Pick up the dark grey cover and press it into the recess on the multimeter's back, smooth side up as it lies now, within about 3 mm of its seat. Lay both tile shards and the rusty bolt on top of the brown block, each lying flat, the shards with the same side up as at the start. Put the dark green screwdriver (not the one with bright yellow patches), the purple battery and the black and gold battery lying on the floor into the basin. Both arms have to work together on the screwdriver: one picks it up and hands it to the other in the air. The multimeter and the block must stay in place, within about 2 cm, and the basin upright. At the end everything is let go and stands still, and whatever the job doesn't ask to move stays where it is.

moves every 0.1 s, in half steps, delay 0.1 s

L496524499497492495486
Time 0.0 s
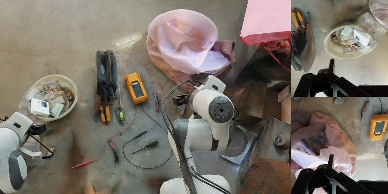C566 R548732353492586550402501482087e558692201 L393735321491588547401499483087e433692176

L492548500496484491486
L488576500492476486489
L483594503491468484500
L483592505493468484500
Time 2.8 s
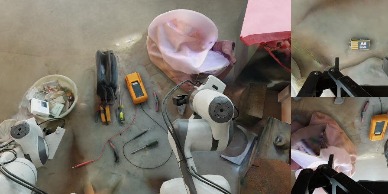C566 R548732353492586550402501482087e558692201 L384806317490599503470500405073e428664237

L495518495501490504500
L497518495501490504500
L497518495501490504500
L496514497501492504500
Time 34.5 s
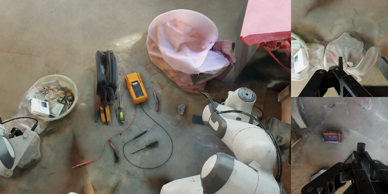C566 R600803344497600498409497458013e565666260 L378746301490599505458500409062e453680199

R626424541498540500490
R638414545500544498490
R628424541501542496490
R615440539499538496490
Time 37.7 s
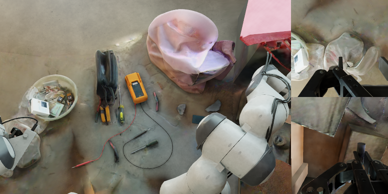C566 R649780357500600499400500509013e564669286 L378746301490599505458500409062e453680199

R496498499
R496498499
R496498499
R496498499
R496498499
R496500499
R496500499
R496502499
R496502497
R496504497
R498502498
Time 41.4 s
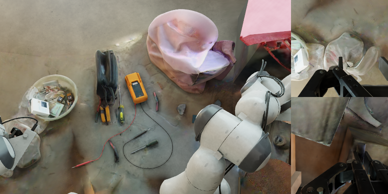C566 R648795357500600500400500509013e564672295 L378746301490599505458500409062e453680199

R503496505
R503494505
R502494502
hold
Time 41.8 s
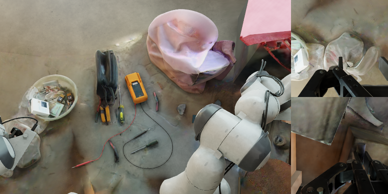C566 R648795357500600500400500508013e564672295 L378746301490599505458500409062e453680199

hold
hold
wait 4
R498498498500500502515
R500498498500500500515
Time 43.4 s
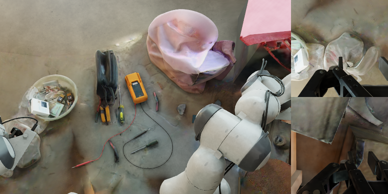C566 R649793357500600500400500509040e564672294 L378746301490599505458500409062e453680199

R431458517507526493535
R415478518509530494526
R398500519512534492518
R394514520514538491508
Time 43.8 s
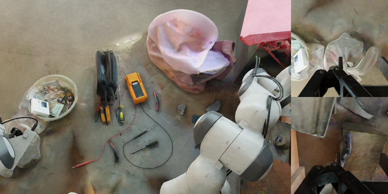C566 R641787361504600501402503521075e562669286 L378746301490599505458500409062e453680199

R407518517514534491500
R404518520518536491500
R402518524522540490500
R419512519520532492500
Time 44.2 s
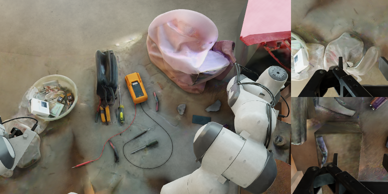C566 R630790364510599504408507539075e562667279 L378746301490599505458500409062e453680199

R414516522522534492500
R411520526524538490500
R405534526526542491500
R400546523526542491500
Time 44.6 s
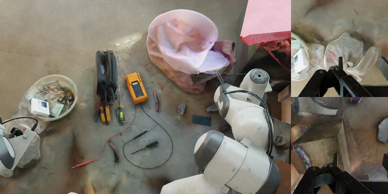C566 R619792368517598511418508556075e562666275 L378746301490599505458500409062e453680199

R416544514522534494500
R425550510519532496500
R437550508517528495500
R443552509517526495500
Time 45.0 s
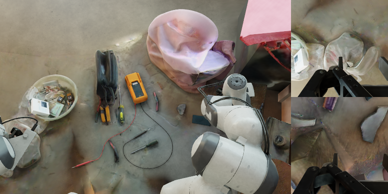C566 R608799371523596516429505570075e560666276 L378746301490599505458500409062e453680199

R449552508515522495500
R460540504511516498500
R467536504508512500500
R471530504508510500500
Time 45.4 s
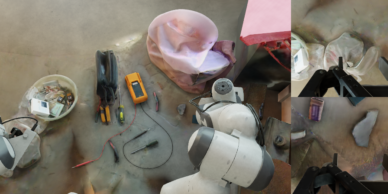C566 R603804372527595518436504577075e559667280 L378746301490599505458500409062e453680199

R471528502508510500500
R471526502508508500500
R469526502508508502500
R469526502508506502500
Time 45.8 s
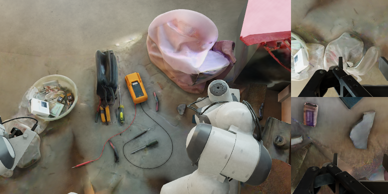C566 R601807373529594519440503580075e558667283 L378746301490599505458500409062e453680199

R467526502506506501500
R467524502506504501500
R469518500
R473514501
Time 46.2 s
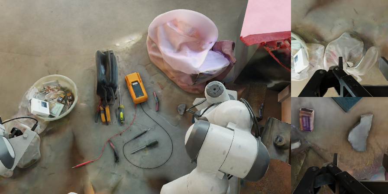C566 R599809373531593519443502582075e558668285 L378746301490599505458500409062e453680199

R477510502
R480510500
R480508500
R480508500
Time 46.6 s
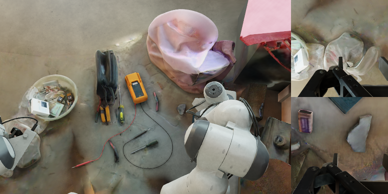C566 R599809373531593520443501582075e557668285 L378746301490599505458500409062e453680199

R480508498
R486508497
R493504497
hold
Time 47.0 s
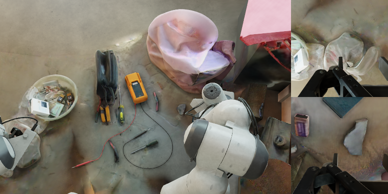C566 R596810373530593521442500582075e557668286 L378746301490599505458500409062e453680199

hold
hold
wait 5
R507518505
R517538509
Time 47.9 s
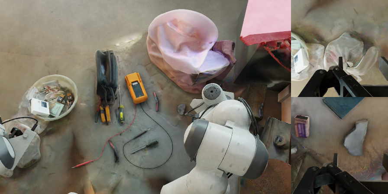C566 R597810373529593521442500582075e557668287 L378746301490599505458500409062e453680199

R524558513
R528568516
R531568520
R528554522
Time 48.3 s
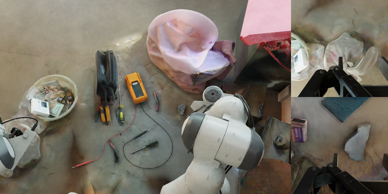C566 R598817373528594521442499581075e556671294 L378746301490599505458500409062e453680199

R528544522
R527536519
R523532519
R521530516
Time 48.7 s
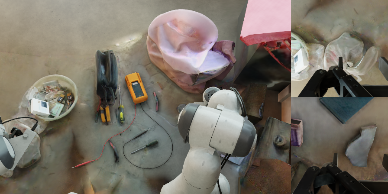C566 R600822375529593521441500581075e554675302 L378746301490599505458500409062e453680199

R519528516
R516522513
R516522513
R514522513
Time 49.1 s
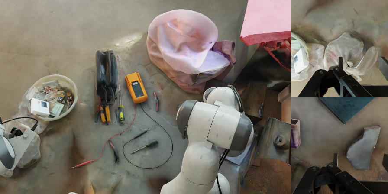C566 R601825375529593521441500581075e554677306 L378746301490599505458500409062e453680199

R514520513
R514518513
R512514512
R512512511
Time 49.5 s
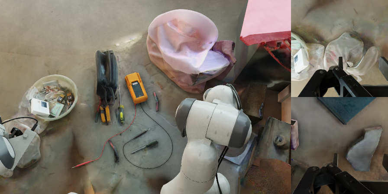C566 R601826376529593521441500581075e553678307 L378746301490599505458500409062e453680199

R510510510
R510508510
R508508510
R506508509
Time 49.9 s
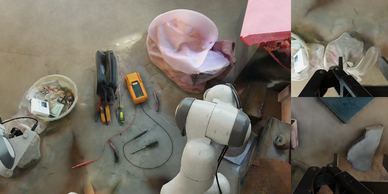C566 R602827376530593521442500582075e553678308 L378746301490599505458500409062e453680199

R503506507
R501504504
hold
hold
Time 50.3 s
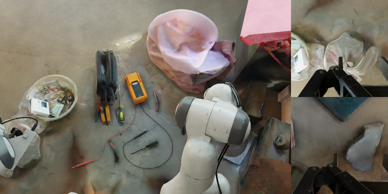C566 R603828377530593521443500582075e554679310 L378746301490599505458500409062e453680199

hold
hold
hold
hold
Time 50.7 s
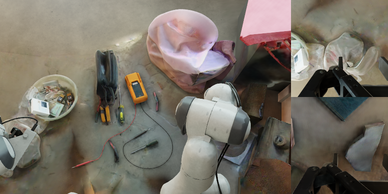C566 R603828377530593521442500582075e554679310 L378746301490599505458500409062e453680199

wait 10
R499500496
R499500496
R499500496
R499504496
R499506496
R498506498
R500506500
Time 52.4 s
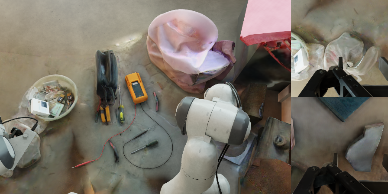C566 R603828377529593521442500582075e554679309 L378746301490599505458500409062e453680199

R500504500
R500504500
R500504500
R500504500
R502504500
R502504500
R502504500
R502504502
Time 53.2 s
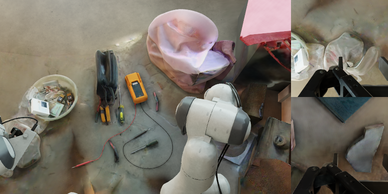C566 R603828377529593521442500582075e554679310 L378746301490599505458500409062e453680199

R500504502
R500504502
hold
hold
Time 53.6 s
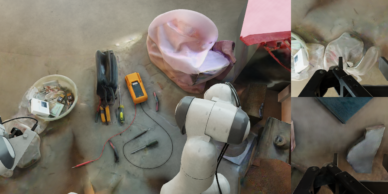C566 R602828376529593521442500582075e553680310 L378746301490599505458500409062e453680199

hold
R504498503
R503498505
R501498504
R501498504
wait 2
R500500500500500500460
R500500500500500500460
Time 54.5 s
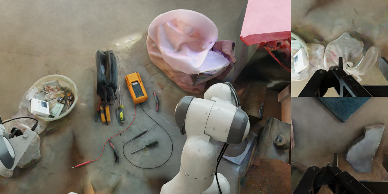C566 R603828377529593521442500582072e553680310 L378746301490599505458500409062e453680199

R500502498500500500463
R500502498500500500473
R500502498500500500482
R500502498500500500485
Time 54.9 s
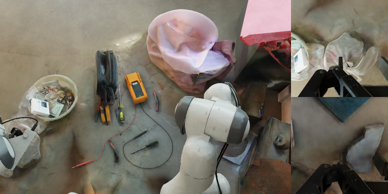C566 R603828377529593521442500582050e553680310 L378746301490599505458500409062e453680199

R500502498500500500485
R500502498500500500485
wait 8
R491474492
R484448487
R500406482
R514366478
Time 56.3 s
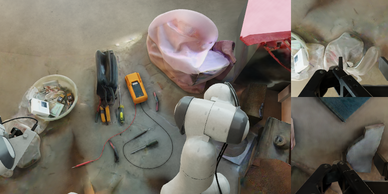C566 R603826377530593521443501582050e554677306 L378746301490599505458500409062e453680199

R541340479502496500490
R561332477502494502490
R576338476502494502490
R583348480501492504490
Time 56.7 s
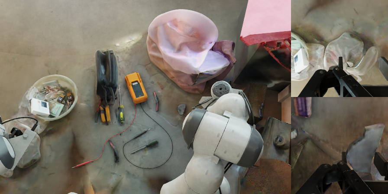C566 R613806377532592521442501582050e558670291 L378746301490599505458500409062e453680199

R579378491501492504490
R578404507499492504490
R576424517497492504490
R554448517496492501490
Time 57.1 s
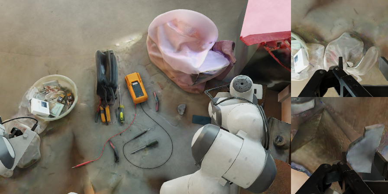C566 R625792376530593523441499581050e561667280 L378746301490599505458500409062e453680199

R561466522496492501490
R570480526496492501490
R588488529495492503490
R577490525496492501490
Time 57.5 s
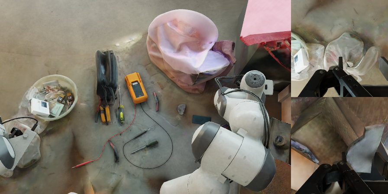C566 R634789379528593524439498579050e561668283 L378746301490599505458500409062e453680199

R575496521496492499490
R568500515496492499490
R563500512498492502490
R551496512498492502490
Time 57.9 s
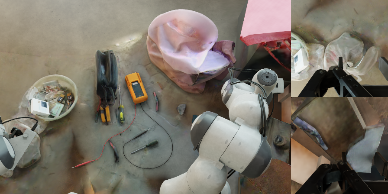C566 R645790380529593523438500578050e562670291 L378746301490599505458500409062e453680199

R538502514500492502490
R526508515500494502490
R517510516500494502490
R511506516
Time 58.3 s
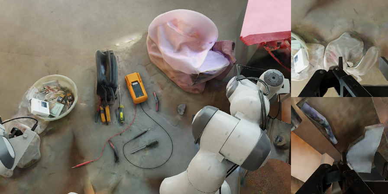C566 R650793380528593522437501578050e563672295 L378746301490599505458500409062e453680199

R509504518
R507502518504494501490
R507502518504496501490
R505504515
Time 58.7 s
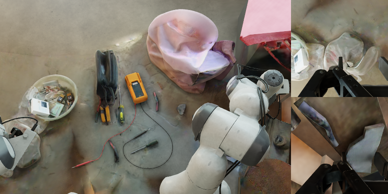C566 R651795380528593521437502577050e564674298 L378746301490599505458500409062e453680199

R505504515
R503502515504496503490
R503502515
R503500515
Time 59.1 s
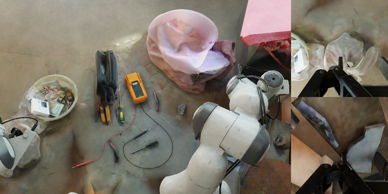C566 R652796380528593522437500578050e564674299 L378746301490599505458500409062e453680199

R502500513
R502500513
R502500513
R502500511
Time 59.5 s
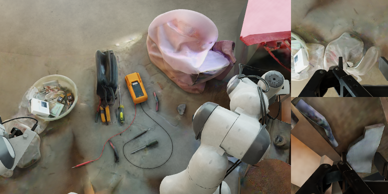C566 R652796381528593523436500577050e565674299 L378746301490599505458500409062e453680199

R500500508
R499500506
R497500506
R497500506500498500515
